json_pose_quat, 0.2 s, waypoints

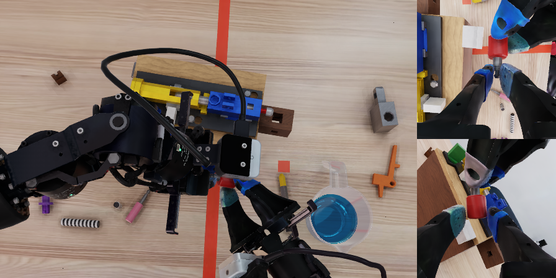R 230 -23 169, 78 62 -1, 41 -50 76, 23. L 237 7 184, -3 -40 -91, -100 4 2, 8. Camera 128 1 819, 24 1 -97, 6 -100 0
{"right": {"position": [0.230, -0.023, 0.169], "rotation": [0.069, 0.510, 0.495, 0.700], "gripper": 0.023}, "left": {"position": [0.237, 0.007, 0.184], "rotation": [0.153, 0.681, -0.703, 0.138], "gripper": 0.008}}

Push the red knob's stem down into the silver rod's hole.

{"right": {"position": [0.224, -0.026, 0.171], "rotation": [0.069, 0.511, 0.490, 0.703], "gripper": 0.032}, "left": {"position": [0.235, 0.004, 0.184], "rotation": [0.158, 0.681, -0.702, 0.139], "gripper": 0.000}}
